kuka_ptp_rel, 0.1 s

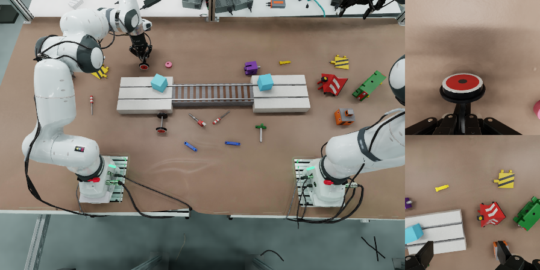R joints -2 -1 -2 -100 0 97 3, 549 -563 418, -5 1 -100, -13 -99 0, 88. L joints -7 49 -6 -80 -1 115 -16, 644 380 38, -25 -3 -97, 7 -100 1, 8. Camera -248 14 1157, 36 2 -93, 1 -100 -2

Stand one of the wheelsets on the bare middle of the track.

L: PTP_REL {A1 -0.56, A2 -2.74, A3 -0.61, A4 -1.29, A5 0.11, A6 -1.56, A7 -1.04}
L: GRIP(0.3)
